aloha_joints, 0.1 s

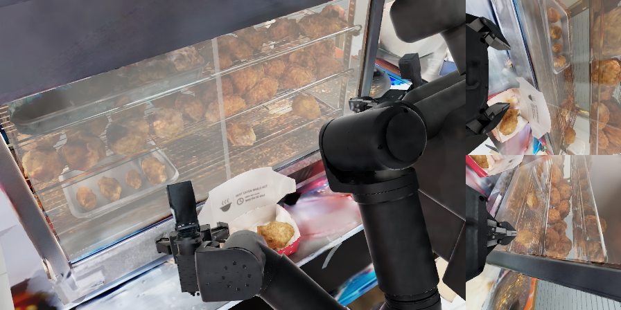R joints 2 -61 45 -158 -49 21 -58, 321 -83 257, 91 33 -27, 34 -94 0, 0. L joints 35 7 53 -141 -2 46 -73, 257 432 168, 76 -31 -58, -36 -93 2, 107. Camera -325 627 851, 69 -37 -62, -52 -85 -7
[0.603, 0.114, 0.933, -2.460, -0.034, 0.803, -1.273, 1.00, 0.028, -1.057, 0.786, -2.762, -0.860, 0.366, -1.009, 0.00]

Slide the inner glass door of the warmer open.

[0.603, 0.114, 0.933, -2.460, -0.034, 0.803, -1.273, 1.00, 0.038, -1.052, 0.777, -2.764, -0.859, 0.370, -1.006, 0.00]
